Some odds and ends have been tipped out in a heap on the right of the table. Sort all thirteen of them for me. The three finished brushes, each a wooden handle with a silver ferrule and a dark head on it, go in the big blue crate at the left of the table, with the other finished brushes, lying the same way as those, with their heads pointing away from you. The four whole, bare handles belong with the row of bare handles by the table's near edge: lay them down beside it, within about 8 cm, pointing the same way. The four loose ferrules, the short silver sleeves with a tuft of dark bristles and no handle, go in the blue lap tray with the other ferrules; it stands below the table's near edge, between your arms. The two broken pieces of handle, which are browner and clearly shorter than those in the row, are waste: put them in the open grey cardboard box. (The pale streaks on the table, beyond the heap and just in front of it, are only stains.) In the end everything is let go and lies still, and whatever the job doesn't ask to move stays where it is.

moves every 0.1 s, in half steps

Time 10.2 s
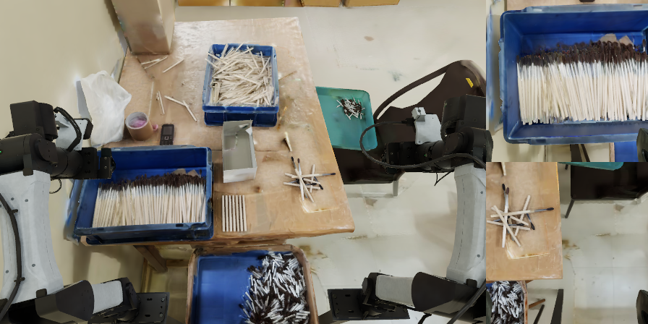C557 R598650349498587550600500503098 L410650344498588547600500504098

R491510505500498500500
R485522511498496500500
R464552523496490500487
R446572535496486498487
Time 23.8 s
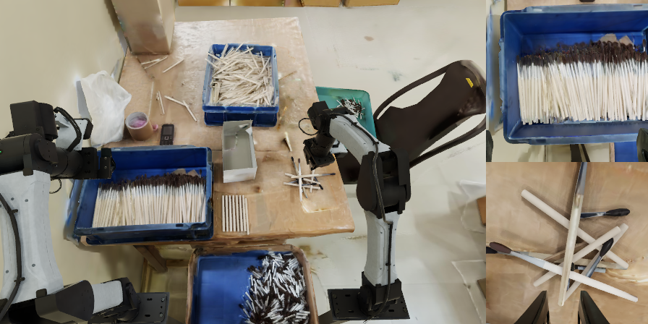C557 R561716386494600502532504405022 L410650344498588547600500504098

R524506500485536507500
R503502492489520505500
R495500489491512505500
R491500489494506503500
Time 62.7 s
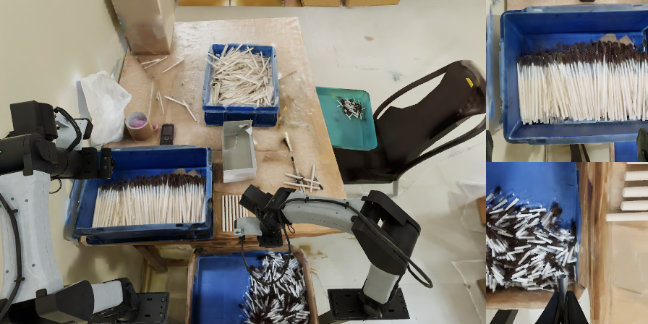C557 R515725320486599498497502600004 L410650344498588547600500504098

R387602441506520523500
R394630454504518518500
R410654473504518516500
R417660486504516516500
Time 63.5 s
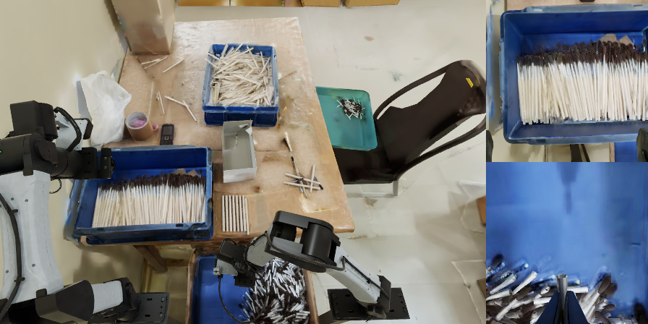C557 R498770305482598496505504600004 L410650344498588547600500504098

R426584515510506519500
R441572512511506515500
R456554514509504513500
R469542513507504509500
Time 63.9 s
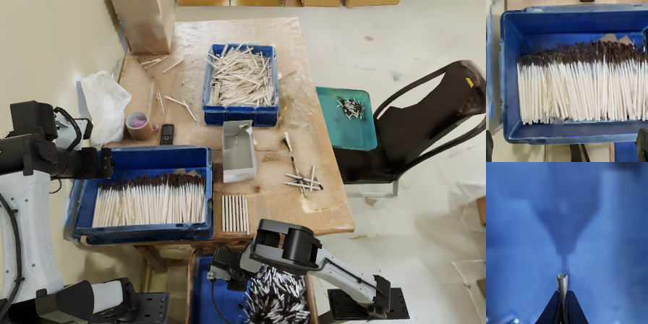C557 R491781304477597498506503600004 L410650344498588547600500504098

R479526514507504507500
R483518514507504507500
R487514513508502505500
R489514511506502505500
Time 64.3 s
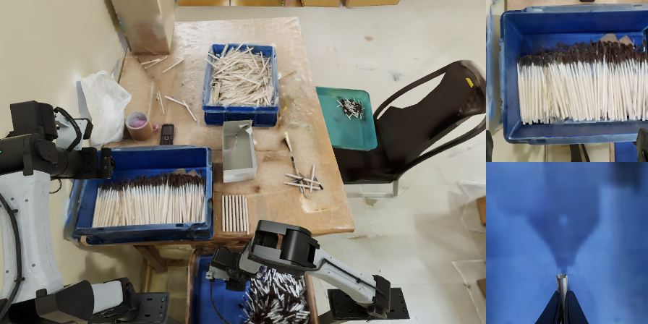C557 R490782305476597499506503600004 L410650344498588547600500504098

R491514511506502503500
R491514511506502503500
R493514509
R495508508
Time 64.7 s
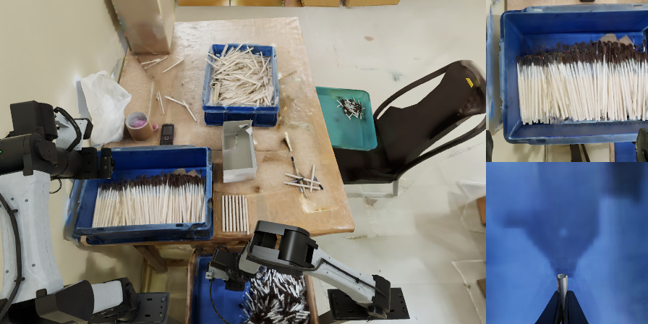C557 R489783305475597500507501600004 L410650344498588547600500504098

R498504504
hold
R498500502500500502515
R500500500500500500515
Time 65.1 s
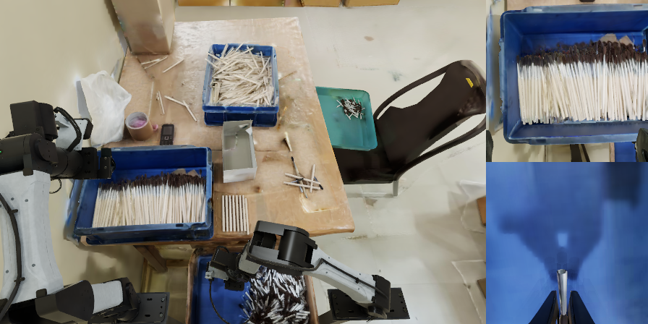C557 R489783306474597501507500600014 L410650344498588547600500504098

R500500500500500500509
hold
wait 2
R506486501
R510470503
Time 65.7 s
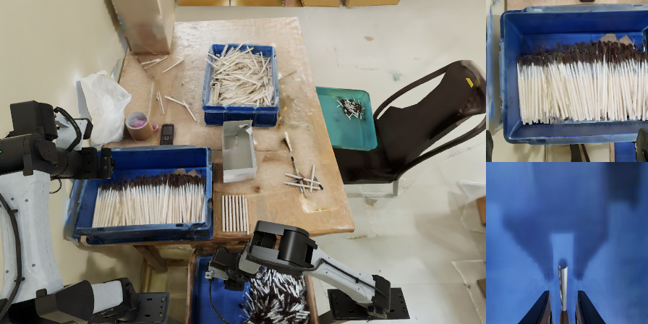C557 R489783306474597501507500600018 L410650344498588547600500504098

R521428508498502498500
R529384517
R524336526500502502500
R523316534
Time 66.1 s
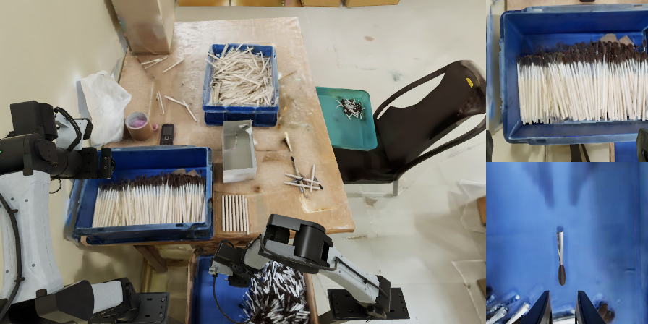C557 R493768308475597502509500600018 L410650344498588547600500504098

R539320532500502500500
R558334524497502494500
R580350528493502487500
R595358535492504483500
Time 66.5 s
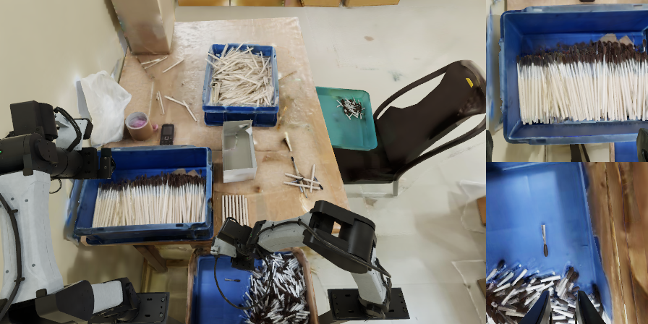C557 R497741315473596505513499599018 L410650344498588547600500504098

R609374553490504481500
R612382565490506483500
R615402581490506483500
R618418588489506485500
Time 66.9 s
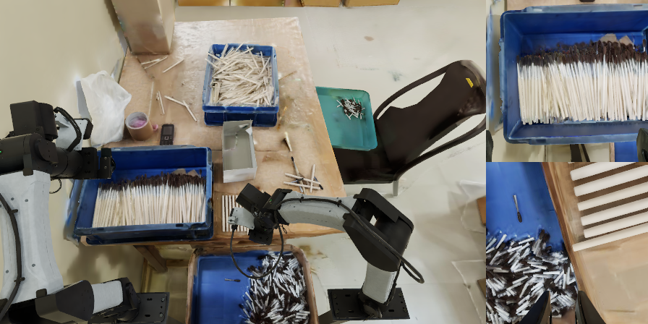C557 R512725330480598505522500598018 L410650344498588547600500504098

R620444594489506485500
R619460596489504485500
R615468599491504487500
R611482601491504485500
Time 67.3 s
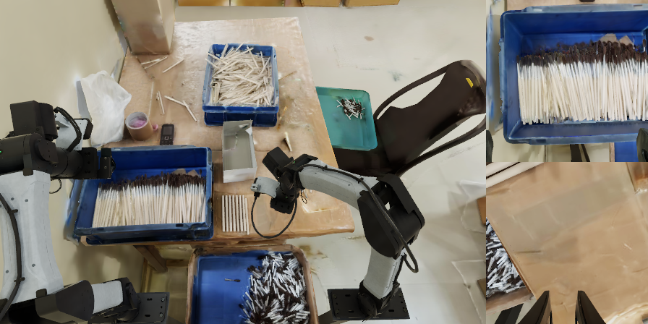C557 R530718351486599505532500595018 L410650344498588547600500504098

R613492599490504483500
R613494599490504483500
R606490592490504483500
R599488582491504485500
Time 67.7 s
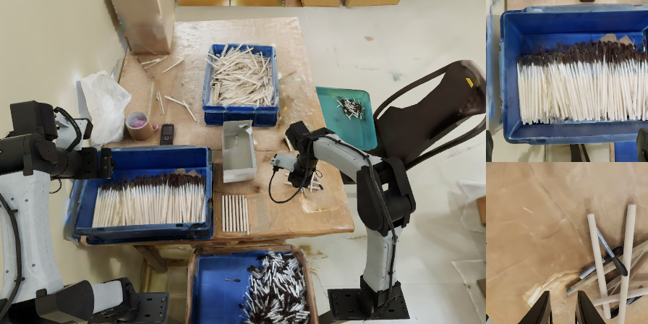C557 R547718372493600504540499592018 L410650344498588547600500504098

R583490560491502487500
R570492543489500489500
R550492521489498491500
R537494508491498493500
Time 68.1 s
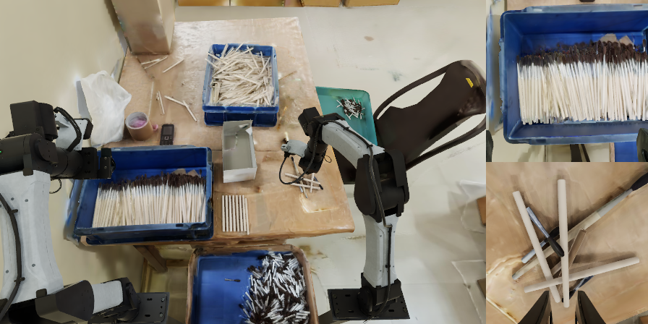C557 R556718382497600504543498590018 L410650344498588547600500504098

R525494492490496495500
R515494487492496497500
R511494489492496497500
R511496487492498497500
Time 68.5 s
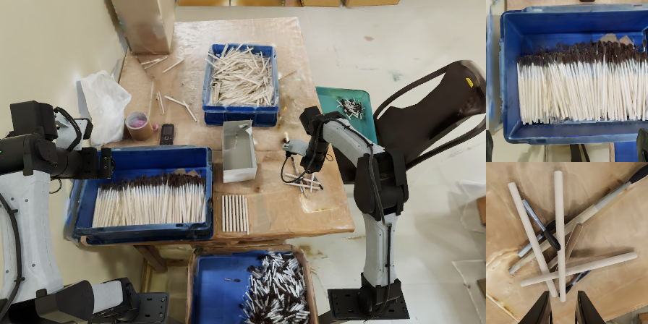C557 R557717382499600502542499591018 L410650344498588547600500504098

R511496489494498497500
R509496489494498499500
R509496491
R507496495
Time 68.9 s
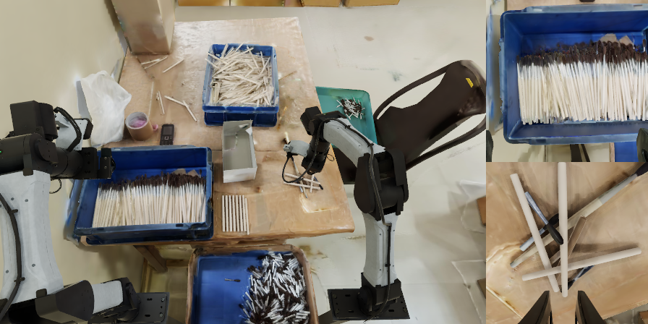C557 R559717381500600500541500591018 L410650344498588547600500504098

R502496496
R498496500
R496498500
R496498502
R496498502
R496498502
R496498502
R496498502
R498498502
hold
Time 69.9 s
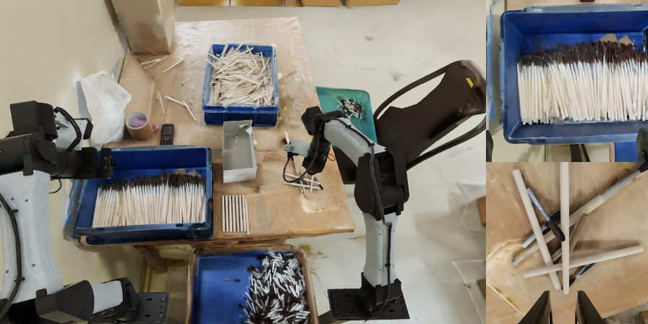C557 R559717381499600499541501591018 L410650344498588547600500504098

R498514500
R498532500
R498554498
R501572494
R500568496
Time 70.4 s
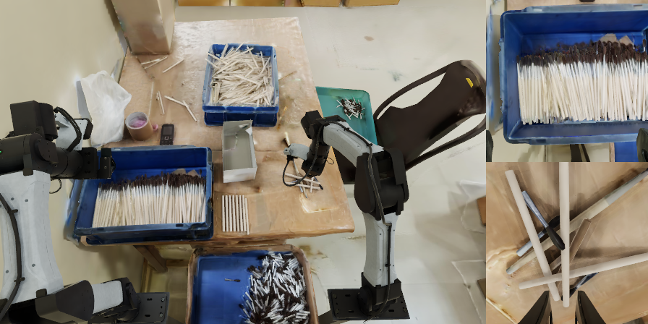C557 R559722381499600500541501591018 L410650344498588547600500504098

R500560500
R500550500
R500544498
R501542494
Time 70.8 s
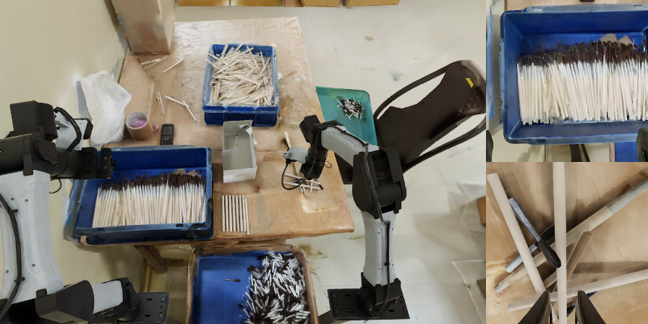C557 R559727382499600501541500591018 L410650344498588547600500504098

R503544492
R503538490
R503530490
R503524490
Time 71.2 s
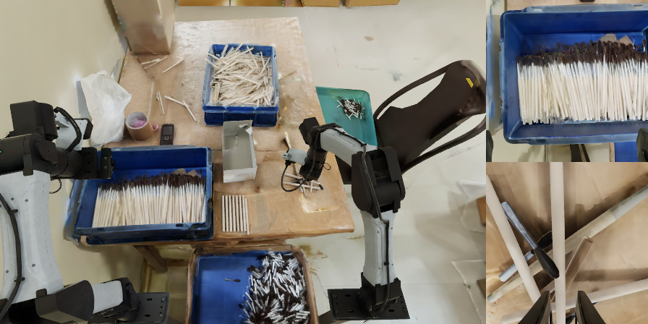C557 R559730382498600501541499591018 L410650344498588547600500504098

R503522490
R503522488
R503522488
R503520488
